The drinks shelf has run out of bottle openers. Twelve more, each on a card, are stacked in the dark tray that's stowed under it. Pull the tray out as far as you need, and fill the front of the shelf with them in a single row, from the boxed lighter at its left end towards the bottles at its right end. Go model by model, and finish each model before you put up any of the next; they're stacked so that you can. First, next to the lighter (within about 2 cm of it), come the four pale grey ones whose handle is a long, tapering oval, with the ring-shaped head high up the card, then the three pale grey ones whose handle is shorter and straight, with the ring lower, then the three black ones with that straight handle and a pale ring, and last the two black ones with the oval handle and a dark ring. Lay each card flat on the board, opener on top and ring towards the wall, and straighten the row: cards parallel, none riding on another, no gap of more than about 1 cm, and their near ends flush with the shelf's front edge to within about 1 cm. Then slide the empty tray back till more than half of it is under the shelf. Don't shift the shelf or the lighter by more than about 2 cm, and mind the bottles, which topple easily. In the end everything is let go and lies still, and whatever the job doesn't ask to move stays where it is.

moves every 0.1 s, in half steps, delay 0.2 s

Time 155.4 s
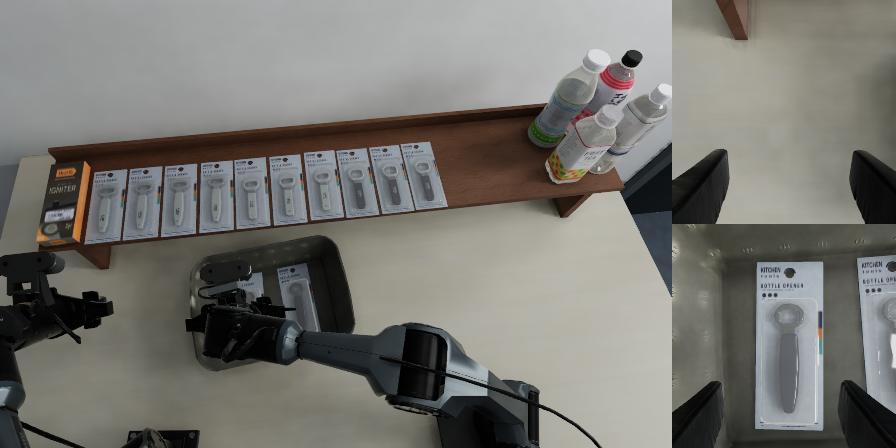C563 R458701307489592538599506515066 L396679303495590543599500512067

R499528510
R496554522498502498500
R498552520
R500566524498502496500
R498574526498502496500
R496556520
R499558512498500496500
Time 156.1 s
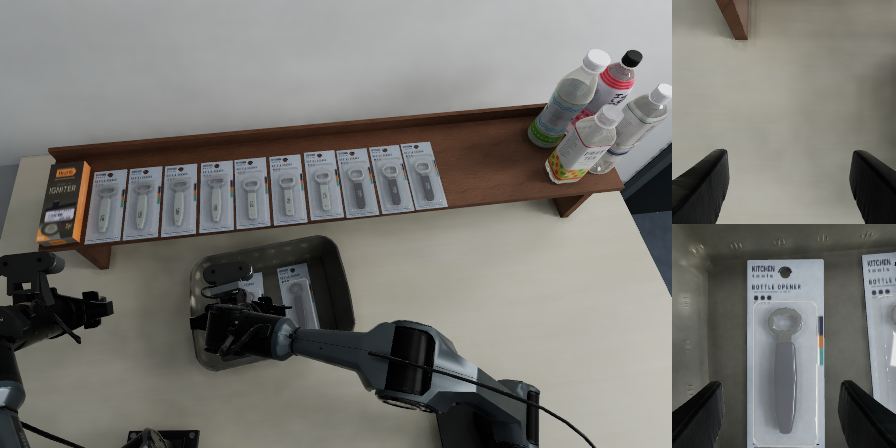C563 R458710310491592537599503514066 L396679303495590543599500512067

R499558508
R498552506498500498500
R500548506
R502530504
R500514504
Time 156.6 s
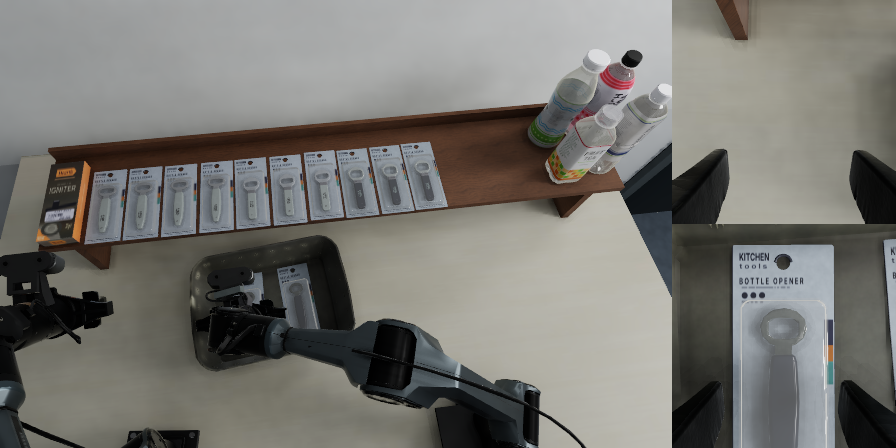C563 R458721311495593537599500514066 L396679303495590543599500512067

R500506504
R502506504
R502504504
R502504504
R502502502
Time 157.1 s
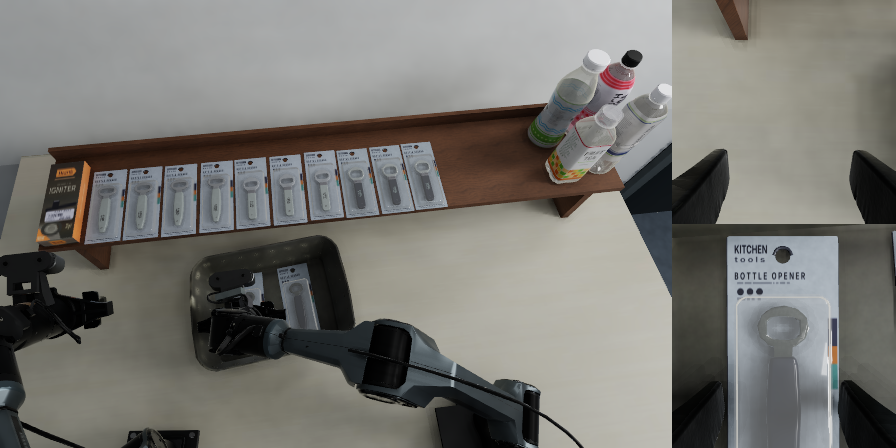C563 R458723312495593536599500514066 L396679303495590543599500512067

hold
hold
hold
R500500500500500500472
R500500500500500500472
